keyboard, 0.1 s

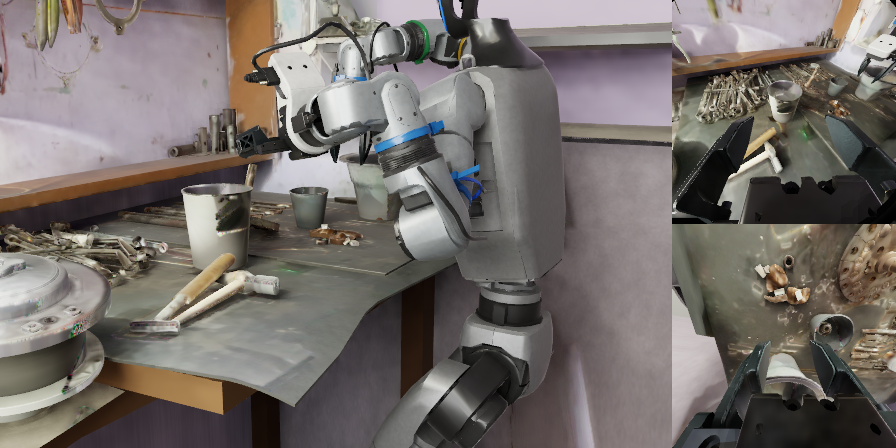R 21 139 1218, -7 100 -3, -92 -5 40, 44. L -77 82 862, -53 27 81, 83 -7 56, 82. Camera 272, 0 21 98, 100 1 0

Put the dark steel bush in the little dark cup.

R> a8 f15 s16 e2 l1 x11
